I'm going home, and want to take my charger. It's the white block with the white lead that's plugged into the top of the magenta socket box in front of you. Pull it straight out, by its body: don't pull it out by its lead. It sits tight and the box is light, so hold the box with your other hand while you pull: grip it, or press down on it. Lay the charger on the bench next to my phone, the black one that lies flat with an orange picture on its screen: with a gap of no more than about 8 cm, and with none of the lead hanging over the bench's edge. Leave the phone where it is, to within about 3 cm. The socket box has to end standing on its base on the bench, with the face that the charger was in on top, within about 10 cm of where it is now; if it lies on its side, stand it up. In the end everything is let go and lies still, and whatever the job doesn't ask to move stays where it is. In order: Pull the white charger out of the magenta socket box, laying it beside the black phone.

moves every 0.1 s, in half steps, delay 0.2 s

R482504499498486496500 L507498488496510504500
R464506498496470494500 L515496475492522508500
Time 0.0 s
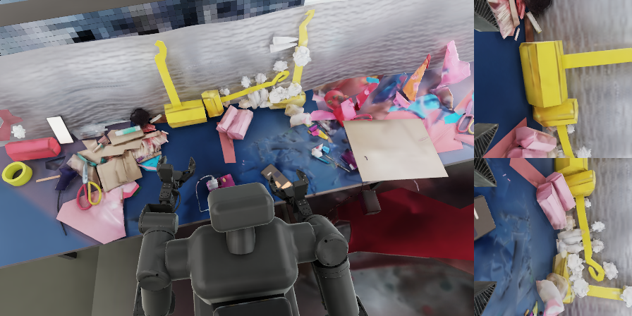C562 R540774385477531592597501524108e570744241 L429768403506526596600501494108e424762257

R460506500496466492500e590494541 L512492471489524509493
R462506500497466490500e589492549 L510494471489524509494e432476496
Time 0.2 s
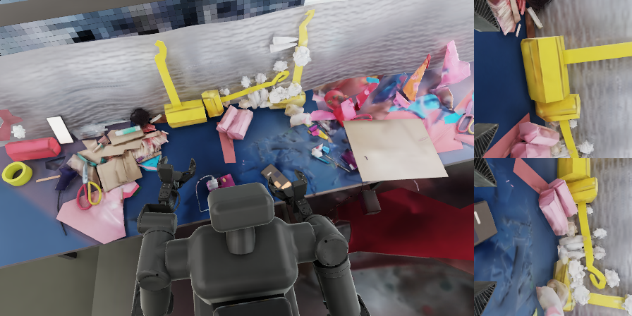C562 R537775384470532590595500531108e573744242 L431768401511528595599502488108e422761257

R460508498497464490500 L512492471491524510491e432474498
R462506500499466490500 L512496471489524511494
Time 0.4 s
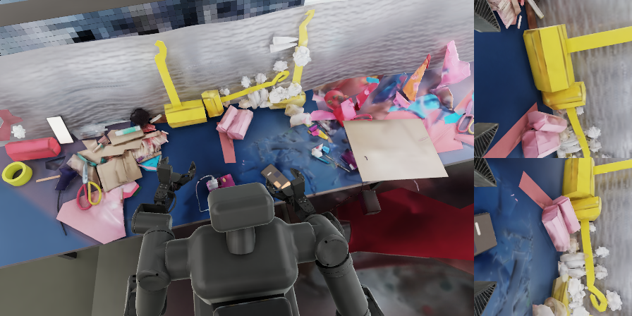C562 R533776384460534585590498543108e581743247 L433767398519533593598504479106e416759256

R462508500499466490500 L514494471489524509493
R460508500496464492500 L512490473491524510500
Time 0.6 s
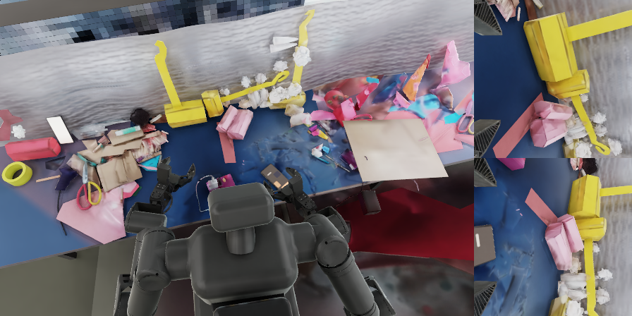C562 R528776384450537579584496555108e588743252 L434767394526537589595506469101e409756256

R460506500496466492500 L512492473491524510494
R460506502497466490500 L512492473491524510500
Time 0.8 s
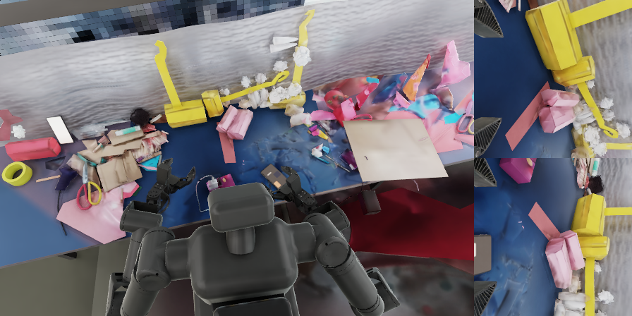C562 R524777383442540571576494565108e593743257 L436767391533541585592507460097e404754256

R458506500496464492495 L512490475491524512494
R460504502498466492495 L512490475491524512495
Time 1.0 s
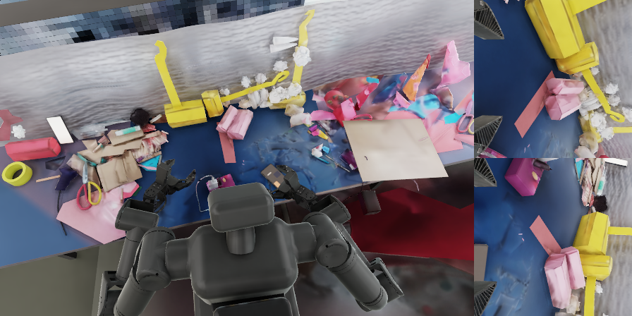C562 R519778383435543562566493574108e597743264 L438766388540545580587508452094e399751257

R460506500498466492494 L514490473491524510494
R458506500496464492500 L512492473489524509495
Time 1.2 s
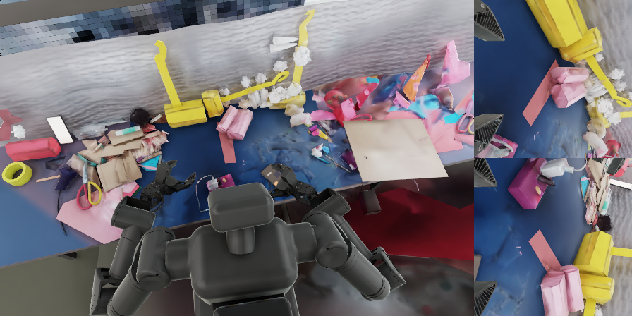C562 R515779382428545553556492583107e601743271 L440766385545550574582510444091e394748259

R460506502497466490500 L512492475489524509494
R460506504499466490500 L511490477491524510495
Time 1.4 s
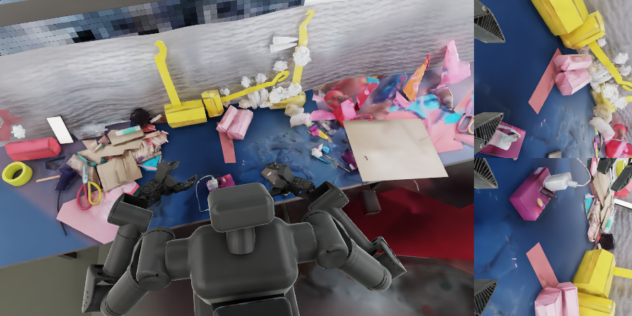C562 R510780381423548542544492589105e603743279 L441765381550554567576509436088e389745261

R458506502498466492500 L513492475491524510494
R460504502498466492500 L512492473491524510495
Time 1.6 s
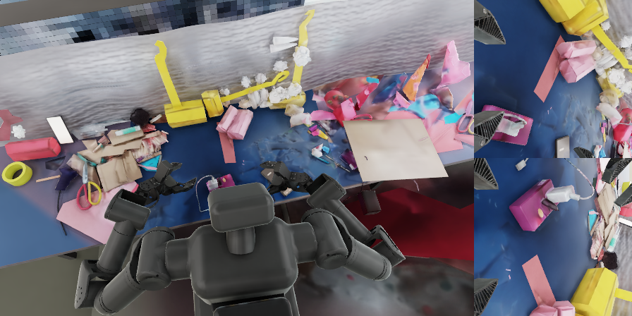C562 R506781381420551531532493594104e605743288 L443765378554558560570509429085e385742264

R458504502498464492500 L514496473491524510494
R460504504498466492500 L515498475489524509495
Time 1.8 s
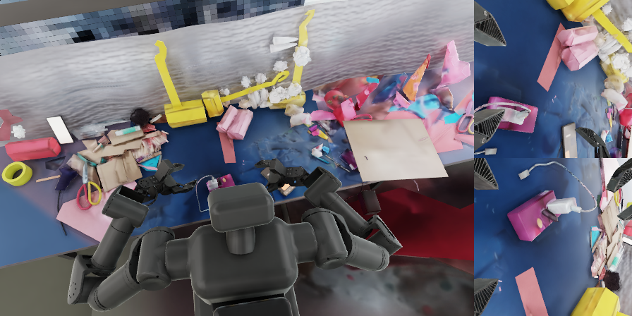C562 R502782380418554520520493598104e604743296 L445764375557562553563508423081e381738267

R458504504498466492495 L517500477489524509493
R456502503496466492495 L515502481491524510495
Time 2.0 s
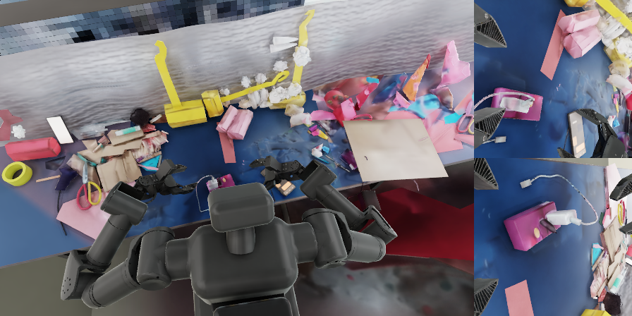C562 R498783379418557509507494600104e603744304 L446764372560566546555507417078e377734269

R458502504496468494495 L519508485492524508494
R464500504500472496500 L518512493492520508500
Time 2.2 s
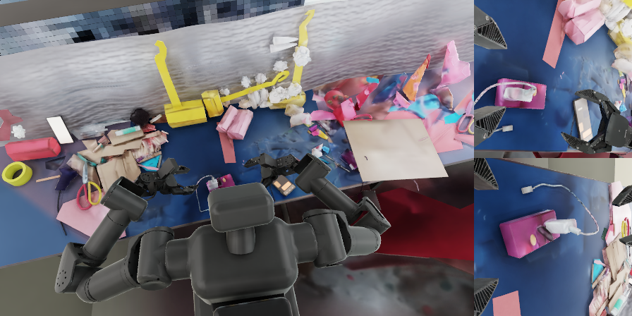C562 R494784379420560497494496600103e600744312 L448764370561569538547506412074e374730274

R472502504500478496500 L514510497494516506500
R478502503498484496500 L510510501496512506500
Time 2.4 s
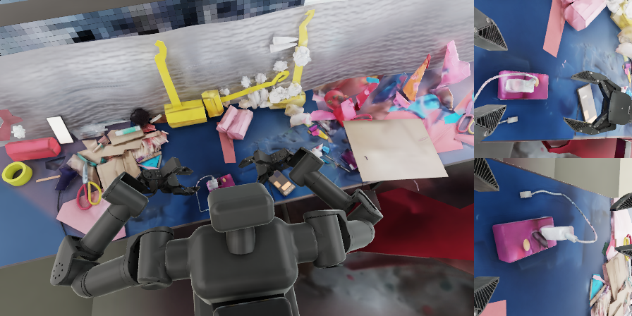C562 R490784379422561488482497598101e596744319 L450765368562572530540504408071e372727278

R482500503498488496500 L510512505496508504500
R486500501500490498500 L510512505498508504500
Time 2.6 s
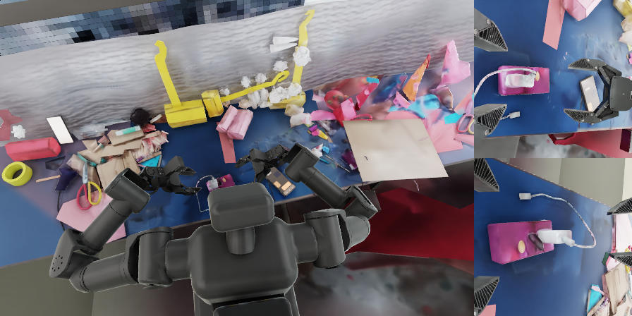C562 R487785379424562482475498597100e593744323 L452766368563574525535502406070e371725282

R486500501500490498500 L508512504498508502500
R488504499498490498500 L510510503496508502500
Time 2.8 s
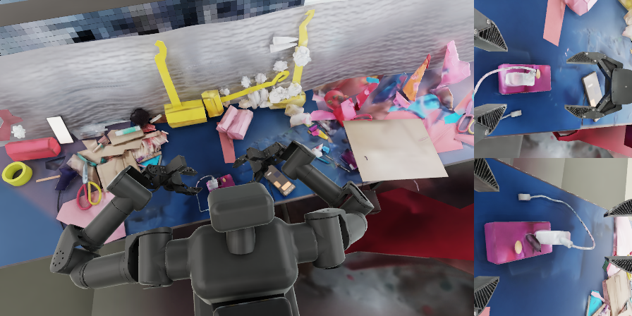C562 R486785379426563478471499596100e591744326 L453767368562575522532502405070e371725284

R486502501500490498500 L510510503498506502500
R490502501500492498500 L508506502498506502500
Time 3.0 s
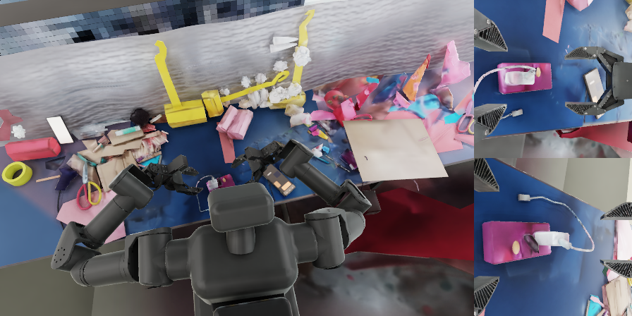C562 R485785379427564475467499595100e589744328 L453769368562576519529501404070e372725286

R494498500 L504504500
hold
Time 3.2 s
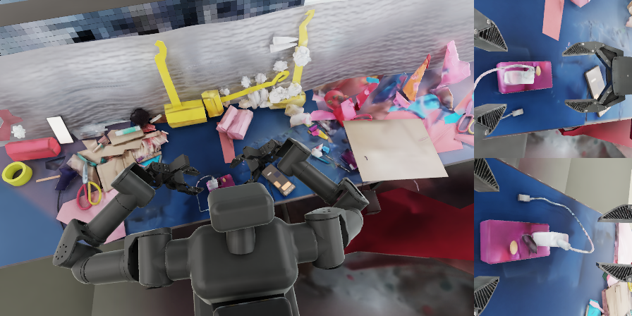C562 R484785379428564473464500593100e587744330 L454770368562577517527500404070e372726288

hold
hold
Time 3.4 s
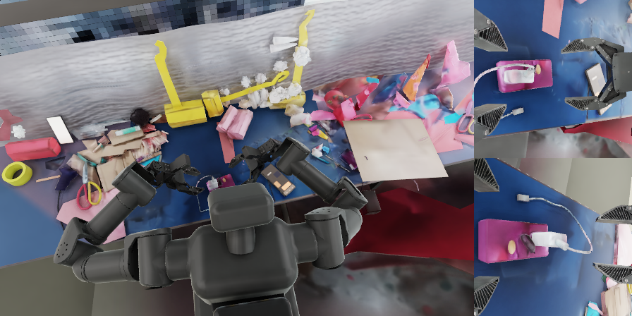C562 R483785379429564472463500593100e587744330 L454770368562577516526500403070e372726289

R480514495500500500492 L519520509500498500490
R466522492500498500492 L535534516500498500490
R463524488498498500493 L541534510500502498492
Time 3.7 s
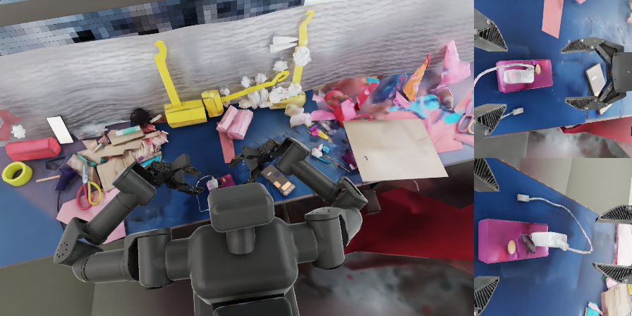C562 R483786379429564472463500593100e586744331 L455771369562577517526500404069e373727290

R478512497 L524518507
R484512495500500500494 L518518505500500500494
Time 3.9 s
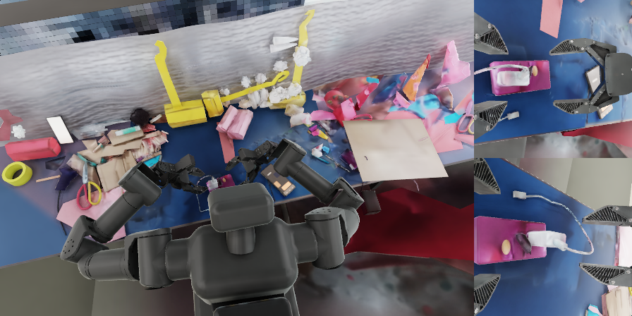C562 R479788378429564471463500593095e584746331 L459774370562577517527500404062e375730292

R486514495500500500494 L516520507500500500494
R484514491500500500495 L518520501
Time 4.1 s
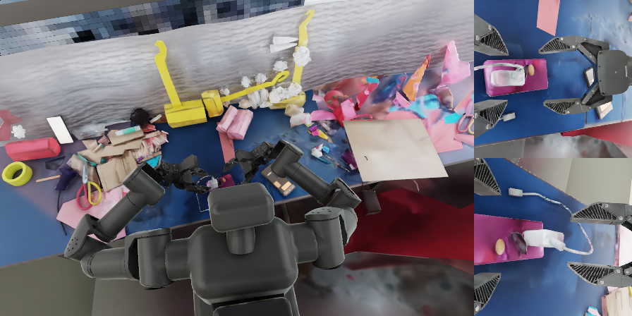C562 R477789377429564471463500593094e582746331 L461776371562577517527500404060e376732293

R488512493 L514516503
R490510493 L512512503
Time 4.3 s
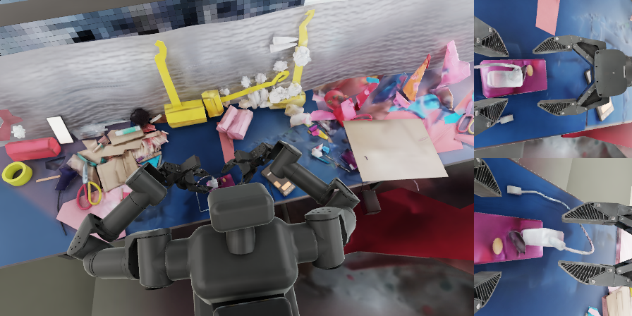C562 R475790377429564471463500593091e581747331 L463778372562577517527500404056e377733294

R492508496 L508508502
R494508498 L508508502
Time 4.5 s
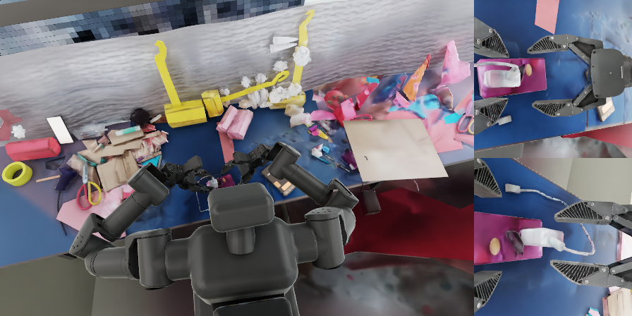C562 R474791376429564472463499593090e581747331 L464780372562577517527500404055e378734294

R492510496 L510510503
R490510495 L510510503
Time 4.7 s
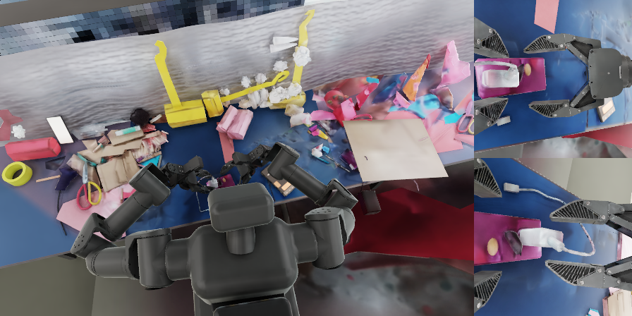C562 R474792376429564472463500593090e580748331 L464781372562577517527500404055e379735295

R492508496 L508508502
R496504498498500500460 L504504502500500500460
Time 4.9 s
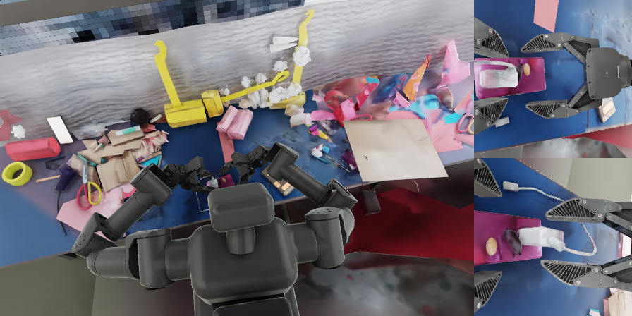C562 R473793376429564472463500593090e580748331 L465782372562577517527500404055e379735295

R500502498500500500460 L502500500500500500460
R500502498500500500460 L502500500500500500460
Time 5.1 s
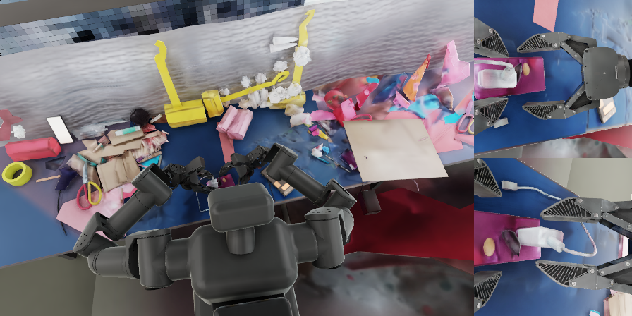C562 R472793376429564472463500593087e579748331 L466783372562577517527500404050e380736295

R500502498500500500460 L502500500500500500474
R500502498500500500460 L502500500500500500479
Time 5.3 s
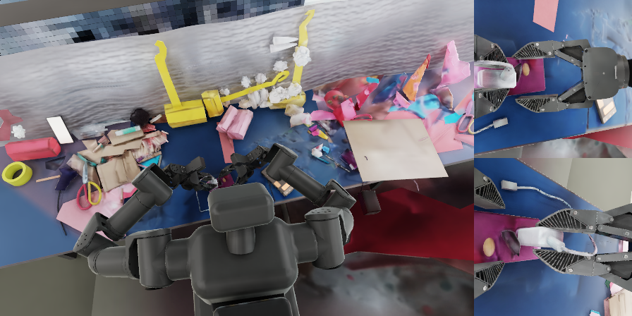C562 R472793376429564472463500593064e579748331 L466783372562577517527500404024e380736295

R500502498500500500460 L502500500500500500479
R500502498500500500460 L502500500502500500479
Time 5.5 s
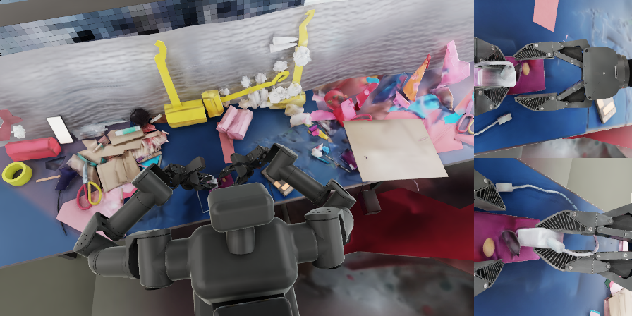C562 R472793376429564472463500593062e579748331 L466783372562577517527499404022e380736295

hold
hold
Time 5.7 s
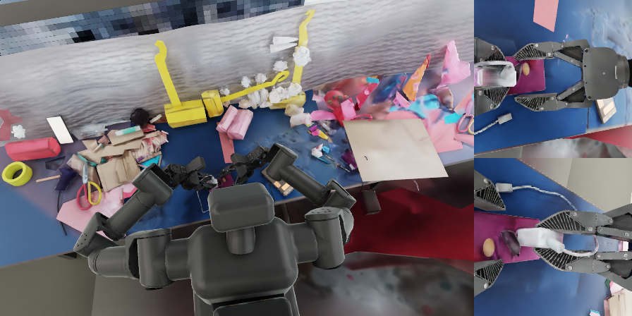C562 R472793376429564472463500593062e579748331 L466783372562577517527500404022e380736295

hold
hold
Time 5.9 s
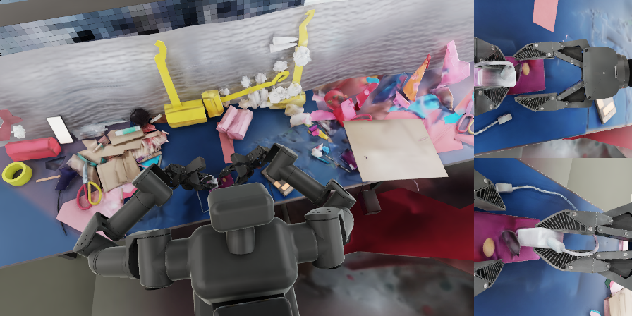C562 R472793376429564472463500593062e579748331 L466783372562577517527500404022e380736295

L496494498
L494488496
L494478498
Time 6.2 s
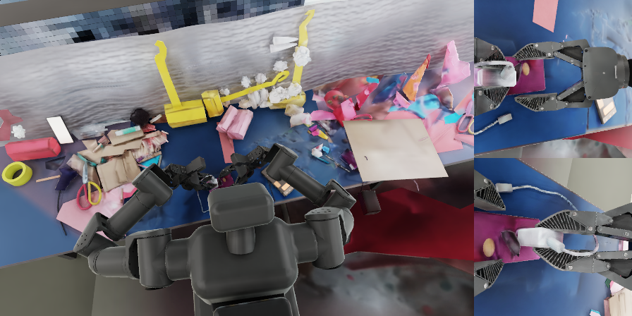C562 R472793376429564472463500593062e579748331 L466783372562577517527500404022e380736295

R502504502 L498472500
R506506502 L500462502
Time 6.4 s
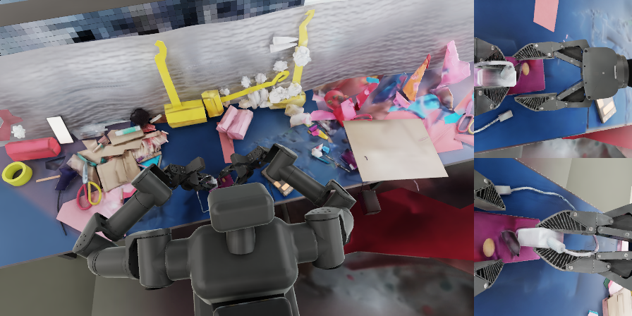C562 R472793375429564471462499593062e579748331 L466782372562577517527500404022e379735295

R508508504 L502454504
R504504504 L498454504500500500490
